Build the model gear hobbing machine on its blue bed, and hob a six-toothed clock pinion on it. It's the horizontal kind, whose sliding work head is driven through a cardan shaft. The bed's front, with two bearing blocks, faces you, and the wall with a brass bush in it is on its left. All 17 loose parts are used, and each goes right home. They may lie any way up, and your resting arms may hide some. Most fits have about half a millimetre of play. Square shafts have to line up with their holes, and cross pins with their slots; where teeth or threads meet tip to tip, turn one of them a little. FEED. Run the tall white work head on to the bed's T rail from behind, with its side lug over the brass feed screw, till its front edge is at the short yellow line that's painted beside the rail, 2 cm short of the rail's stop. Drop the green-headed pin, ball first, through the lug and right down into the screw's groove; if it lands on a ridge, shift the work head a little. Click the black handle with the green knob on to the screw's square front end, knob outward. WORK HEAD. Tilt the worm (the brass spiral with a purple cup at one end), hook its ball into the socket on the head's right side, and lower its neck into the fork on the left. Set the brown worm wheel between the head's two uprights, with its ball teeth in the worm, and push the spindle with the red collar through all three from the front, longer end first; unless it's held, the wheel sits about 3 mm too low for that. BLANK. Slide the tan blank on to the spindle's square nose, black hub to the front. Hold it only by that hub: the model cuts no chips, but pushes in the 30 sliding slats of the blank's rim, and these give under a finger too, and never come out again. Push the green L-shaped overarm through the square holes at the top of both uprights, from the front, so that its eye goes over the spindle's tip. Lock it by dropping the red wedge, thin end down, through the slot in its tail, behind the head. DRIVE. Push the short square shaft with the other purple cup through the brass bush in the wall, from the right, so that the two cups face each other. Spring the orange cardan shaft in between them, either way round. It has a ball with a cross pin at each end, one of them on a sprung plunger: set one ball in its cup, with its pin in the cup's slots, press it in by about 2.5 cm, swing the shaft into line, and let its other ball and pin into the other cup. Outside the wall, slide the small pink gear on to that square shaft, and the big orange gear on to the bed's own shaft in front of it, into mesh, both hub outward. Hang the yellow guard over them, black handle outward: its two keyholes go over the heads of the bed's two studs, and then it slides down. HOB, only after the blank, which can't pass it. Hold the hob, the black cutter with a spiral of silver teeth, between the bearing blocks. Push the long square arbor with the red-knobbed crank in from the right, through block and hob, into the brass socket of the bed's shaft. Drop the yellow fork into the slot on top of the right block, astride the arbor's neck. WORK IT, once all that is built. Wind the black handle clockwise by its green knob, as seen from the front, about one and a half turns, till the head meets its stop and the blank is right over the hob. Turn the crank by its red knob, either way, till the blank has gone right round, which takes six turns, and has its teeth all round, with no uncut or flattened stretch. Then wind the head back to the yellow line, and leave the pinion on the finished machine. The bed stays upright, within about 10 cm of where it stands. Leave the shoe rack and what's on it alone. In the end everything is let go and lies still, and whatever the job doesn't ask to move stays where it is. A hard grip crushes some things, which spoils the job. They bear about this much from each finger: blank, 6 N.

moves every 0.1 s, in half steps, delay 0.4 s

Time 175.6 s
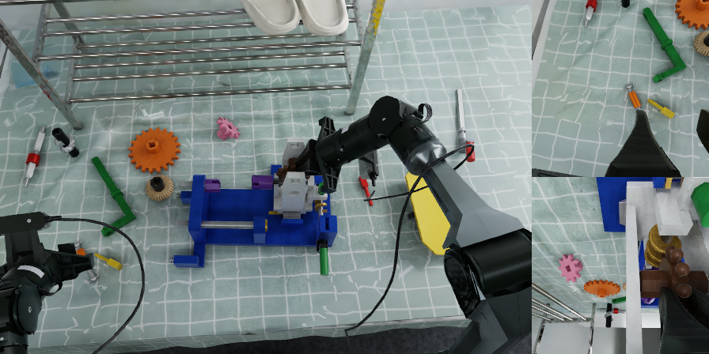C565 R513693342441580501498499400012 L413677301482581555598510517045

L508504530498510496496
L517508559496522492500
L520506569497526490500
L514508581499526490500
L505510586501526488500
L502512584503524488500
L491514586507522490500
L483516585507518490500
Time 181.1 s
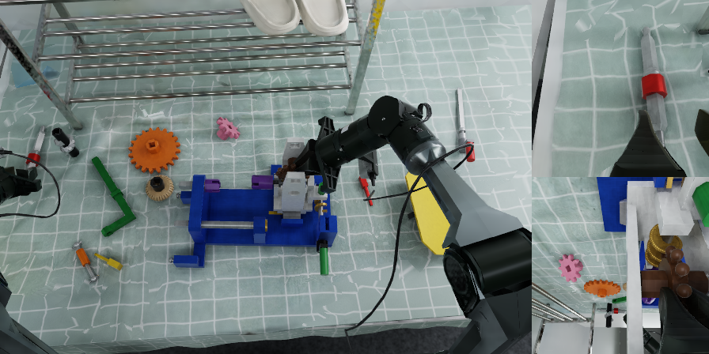C565 R513693342441580501498499400012 L368715356502570571600502496042

L503518528500500500500
L501518524
L501516520
L499514518
L499512516
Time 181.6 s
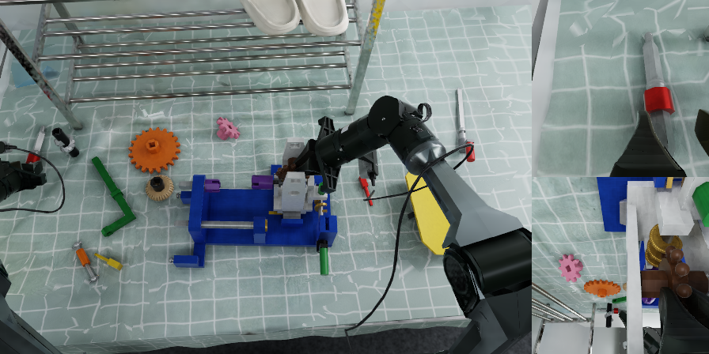C565 R513693342441580501498499400012 L369719362504569572600499496042

L499512516
L499510512
L498506508
L494502504
L496500502
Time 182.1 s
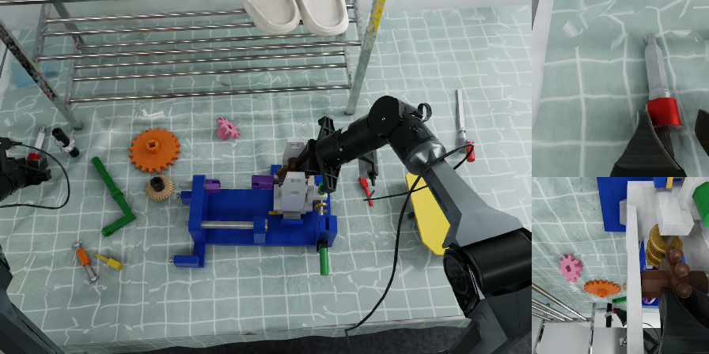C565 R513693342441580501498499400012 L369722366504569572600499496042

L496500502
hold
hold
hold
hold
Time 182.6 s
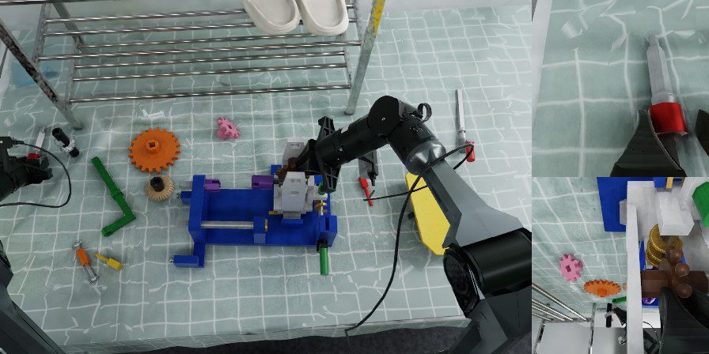C565 R513693342441580501498499400012 L369723367504569572600499496042

hold
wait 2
L502500500500500500460
L500500500500500500460
L500500498500500500474
L500500498500500500476
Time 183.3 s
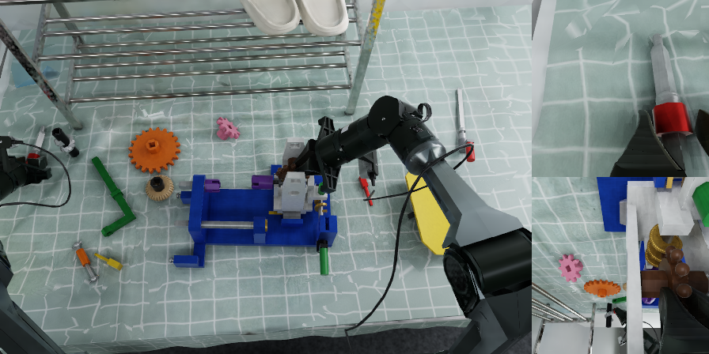C565 R513693342441580501498499400012 L368723367503569572600500497042

L500500500500500500476
L500500498500498500476
L506454496502500498490
L510408493504504496490
L521378481504506496490
L527362473508508496490
L532364464508508498490
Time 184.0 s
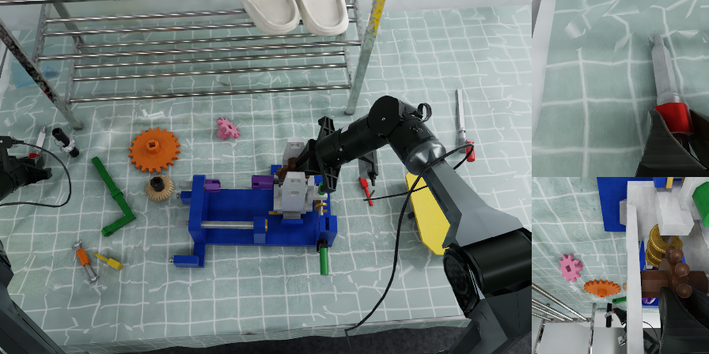C565 R513693342441580501498499400012 L368723367503569572600500496025

L536372456506508498490
L539382444500508500490
L542390434498506502490
L542398424494504502490
L545404416494500504490
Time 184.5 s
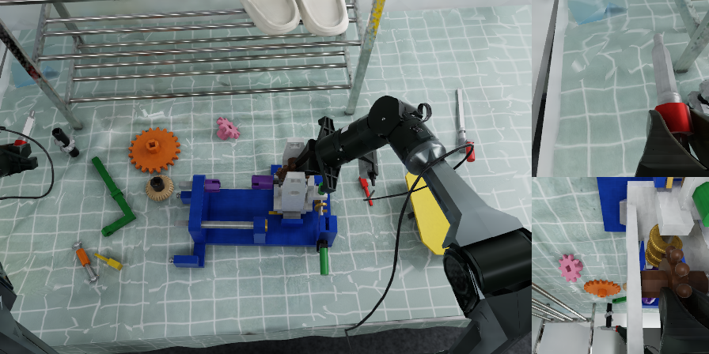C565 R513693342441580501498499400012 L372700363506567574600500492025

L548424420490500501490
L550440427488498501490
L552454435486498499490
L557468437482496497490
L565478439480496497490
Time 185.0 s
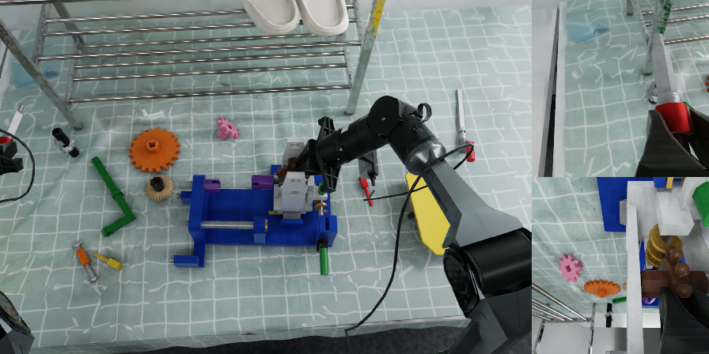C565 R513693342441580501498499400012 L380678350506568573599504488025

L569484442478496497490
L575492448476494497490
L579498454472492497490
L574500460474490497490
L576506468474488499490
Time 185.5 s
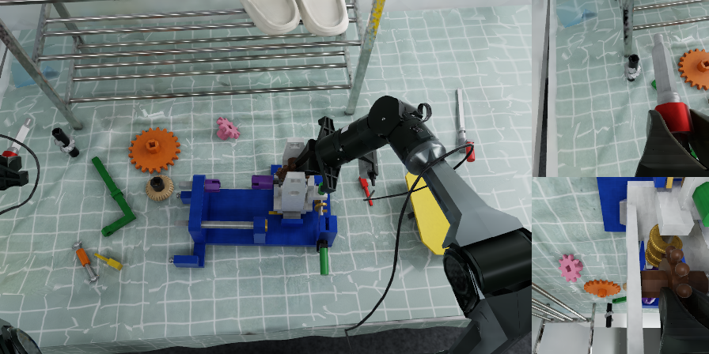C565 R513693342441580501498499400012 L391669337505576565599503488025

L577506476476488501490
L571504484480490501490
L569506490484490503490
L572508496486490505490
L572510500488490505490
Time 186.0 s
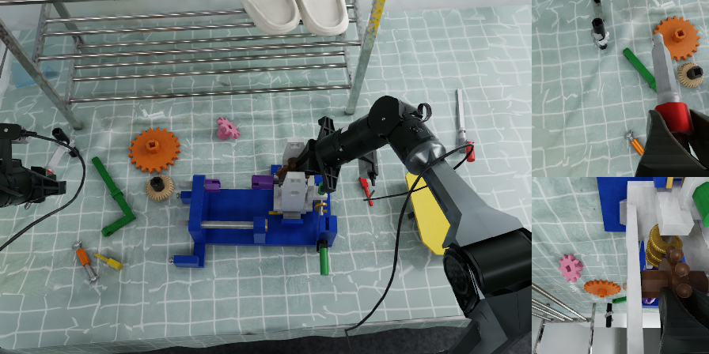C565 R513693342441580501498499400012 L408670329504588548600500491025

L574510504492492508490
L576512508494494508490
L574512510496494508490
L574508508500496506490
L578508506502496506490
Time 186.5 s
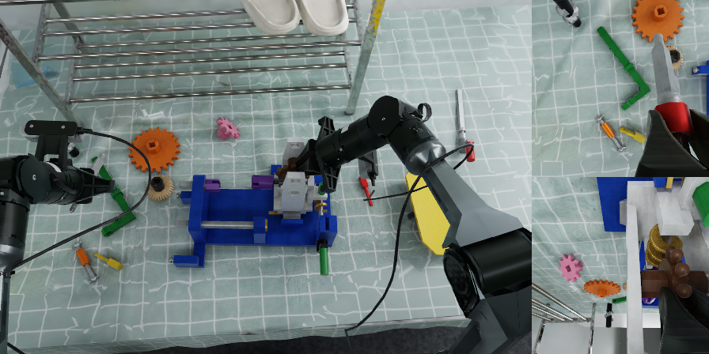C565 R513693342441580501498499400012 L424673327500593537600502495025

L578506506504498506490
L578506504506498506490
L578506500508498504490
L578506498508498504490
L580504494510500503490
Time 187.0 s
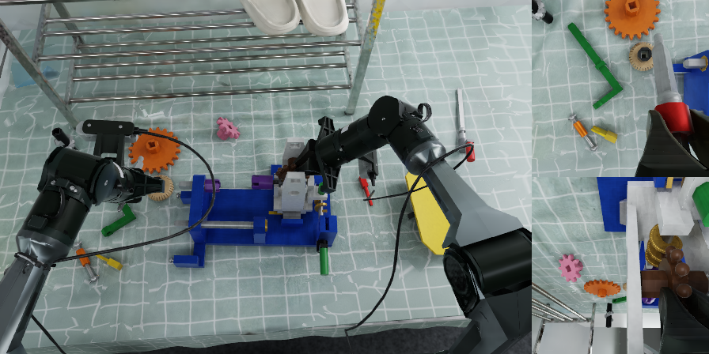C565 R513693342441580501498499400012 L442676328495594534600507495025

L581502492512500503490
L579502490512500501490
L579500488514500501490
L579500484514500499490
L577498482514500499490
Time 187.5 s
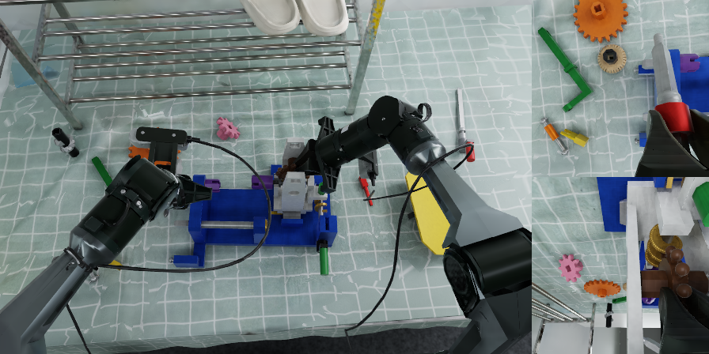C565 R513693342441580501498499400012 L459679327493592537599510494025

L575498476516500497490
L576498472516502495490
L574498472516502495490
L574498470516502493490
L574498466517502491490
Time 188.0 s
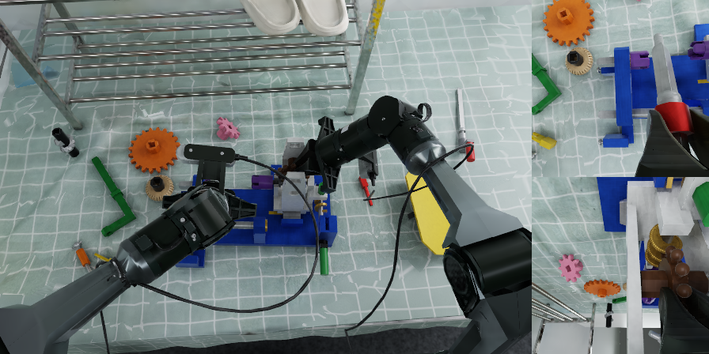C565 R513693342441580501498499400012 L477680322494589545599511492025

L574496464517502491490
L572496460519502489490
L570496458519502489490
L566498455517502487490
L565502453517502487490
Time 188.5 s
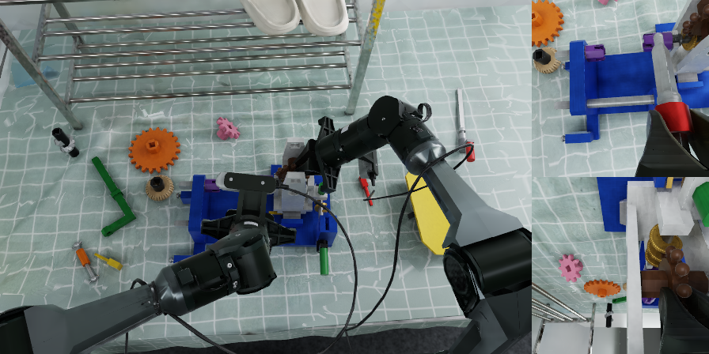C565 R513693342441580501498499400012 L493681314499585553599508490025

L563506449517502487490
L563510447519504485490
L542506468513502489490
L517530491516492495490
L500550508520486499490
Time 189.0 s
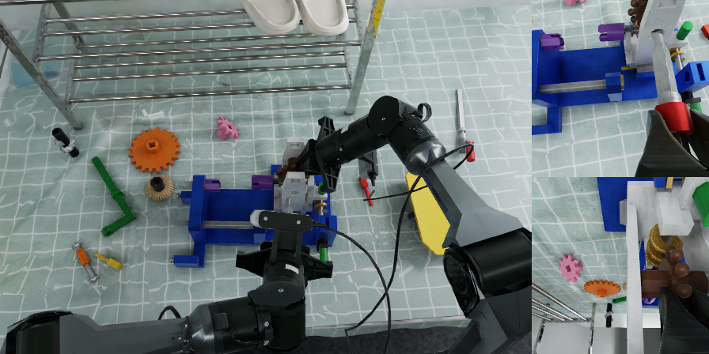C565 R513693342441580501498499400012 L507682303507579561599502487025

L495554510520486501490
L493542522516490501490
L492524532512492501490
L490516536510494501490
L490512534508494502490
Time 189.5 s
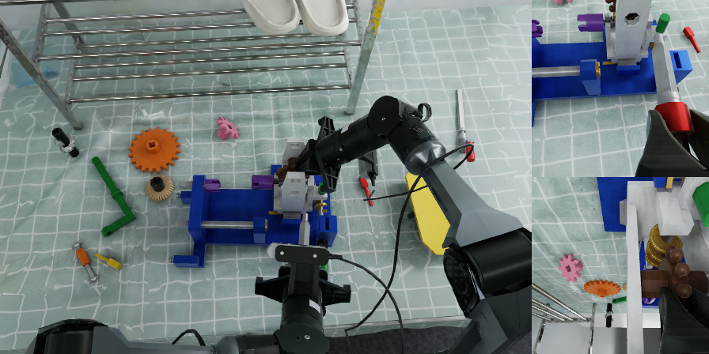C565 R513693342441580501498499400012 L513688298508572569599498490025

L488510531506496502490
L491510528506496502490
L493508524506498502490
L493508522506498502490
L491508522506498502490
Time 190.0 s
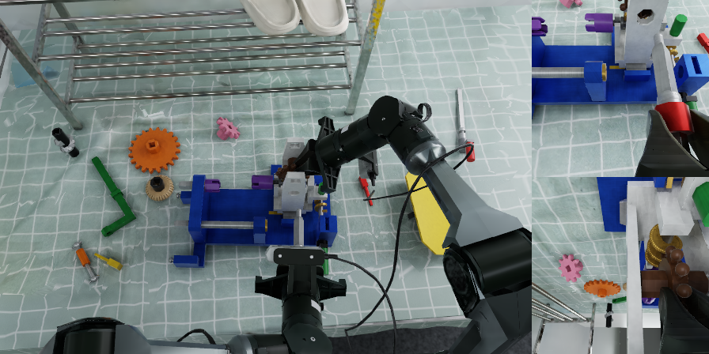C565 R513693342441580501498499400012 L512694302504567574600499495025

L491508520
L493504516
L495502510
L496502508
L496500508
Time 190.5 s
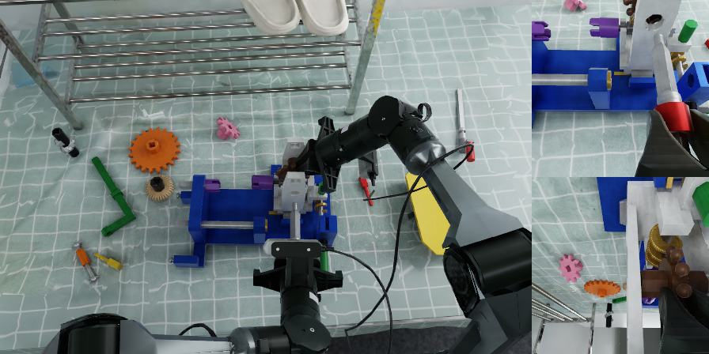C565 R513693342441580501498499400012 L511695305503566575600500496025

L496500508
L498500506
L498500504
hold
hold
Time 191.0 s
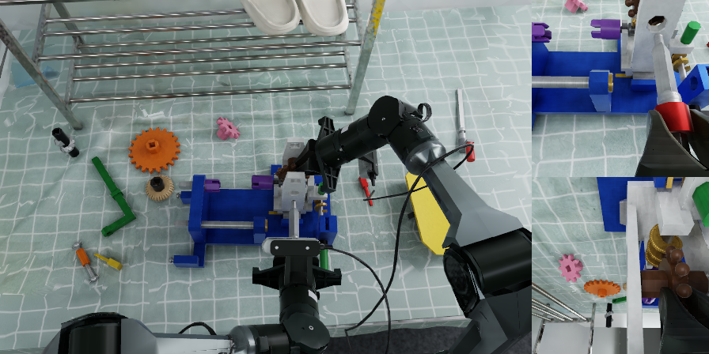C565 R513693342441580501498499400012 L510696306502566575600500496025

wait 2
L500498504500498504490
L500496506498498508490
L501496510498500508490
L503496512
L503496510
L503496510
